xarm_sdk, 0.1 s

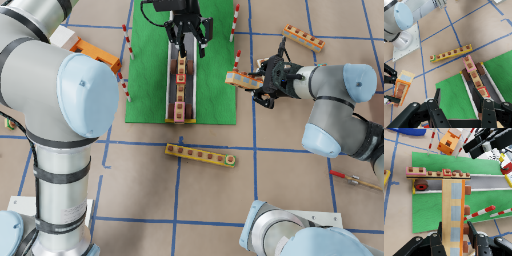R 448 -201 188, 42 55 -72, 90 -16 40, 44. L 510 -29 222, -61 -18 -77, 24 88 -40, 59. Camera -4 -44 900, 39 1 -92, 5 -100 1
right.set_servo_cartesian([448.3, -200.9, 187.7, 151.0, -34.3, 97.0])
right.set_gripper_position(426)
left.set_servo_cartesian([509.5, -28.5, 222.4, -152.8, -29.6, 150.3])
left.set_gripper_position(576)

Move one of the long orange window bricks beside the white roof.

right.set_servo_cartesian([448.2, -181.2, 192.2, 149.0, -35.5, 101.1])
right.set_gripper_position(39)
left.set_servo_cartesian([505.3, -34.0, 229.3, -149.4, -30.2, 146.6])
left.set_gripper_position(579)
